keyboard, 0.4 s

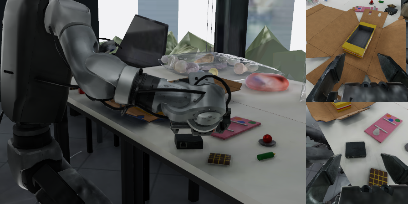R 91 275 768, -1 57 82, 100 0 1, 80. L -99 263 1143, 75 49 -44, -53 3 -85, 67. Camera 326, 0 27 96, 100 0 0

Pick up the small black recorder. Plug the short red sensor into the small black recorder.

R> a2 f2 s1 q1 x1 L> a40 r11 w24 k1 q11 l4 x12
